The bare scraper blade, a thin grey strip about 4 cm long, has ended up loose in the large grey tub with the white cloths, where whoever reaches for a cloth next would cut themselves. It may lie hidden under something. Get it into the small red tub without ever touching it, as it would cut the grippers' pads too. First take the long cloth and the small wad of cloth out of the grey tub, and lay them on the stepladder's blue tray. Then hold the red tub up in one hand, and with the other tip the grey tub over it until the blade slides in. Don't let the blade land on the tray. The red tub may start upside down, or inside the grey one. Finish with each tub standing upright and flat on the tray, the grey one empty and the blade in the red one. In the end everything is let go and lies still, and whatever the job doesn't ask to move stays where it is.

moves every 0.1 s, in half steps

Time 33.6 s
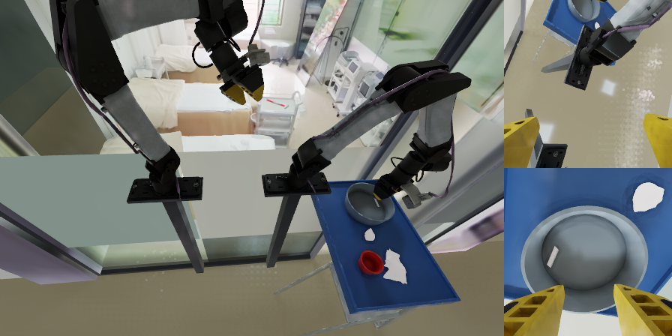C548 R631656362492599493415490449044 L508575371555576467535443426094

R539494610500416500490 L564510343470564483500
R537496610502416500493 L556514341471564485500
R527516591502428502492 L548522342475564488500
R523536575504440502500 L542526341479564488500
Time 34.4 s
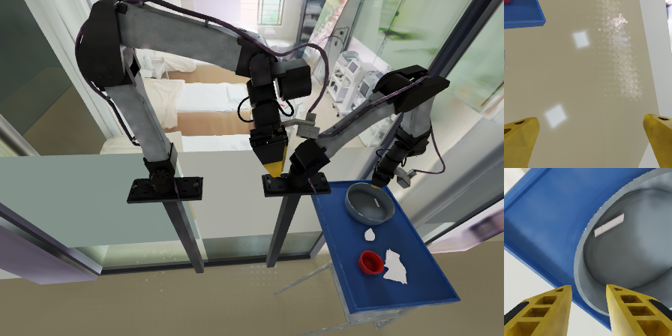C548 R635665381494599491452489413032 L524588319521567429474434430094

R517496512503498494500 L598586407523528472500
R515494510503498494500 L614596425529518467500
R515494510 L630598444532504461500
R513494509 L643596456532496459500
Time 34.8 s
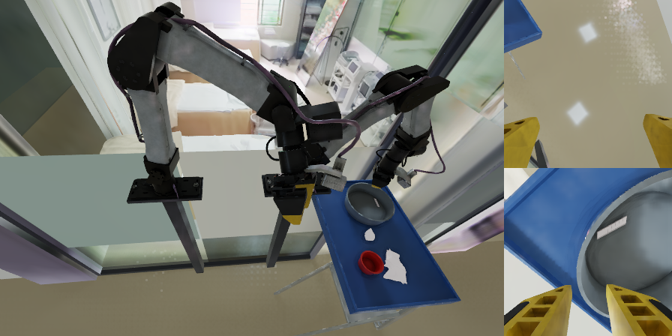C548 R636665381495599491453490412032 L538604305520574436456448427094

R511494509 L654592469533486455500
R509494509 L661588478531478453500
R507496507 L668578484529472449500
R505496507 L674572491527468446500
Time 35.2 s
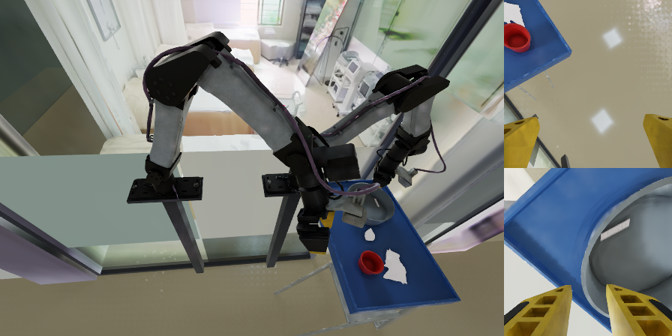C548 R637665382496600492453491412032 L556623301536579451454469417094

R502498504 L673574499523462446500
L668580506521458446500
L653588515519452446500
L643594522517448445500
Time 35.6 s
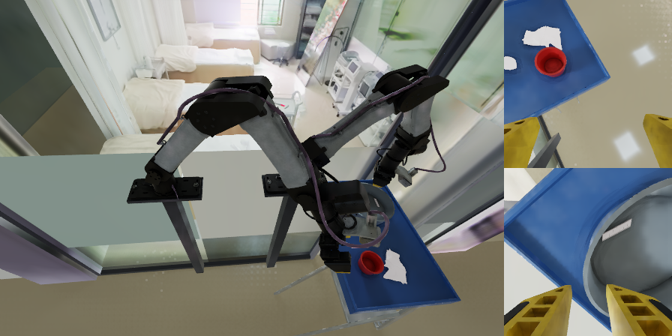C548 R637665382497600492453491412032 L576642302558576470465489407094

L624598530513446445500
L609602537509444447500
L597590536505454452500
L592578527500464460500
